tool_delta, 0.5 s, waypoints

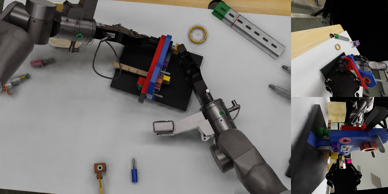R 83 1009 317, -43 0 90, 1 -100 0, 23. L 0 1008 348, 87 50 1, 42 -71 -57, 0. Camera 1087, 0 98 20, 100 0 0

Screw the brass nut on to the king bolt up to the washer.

R501499502500500500477 L500500500500500500500
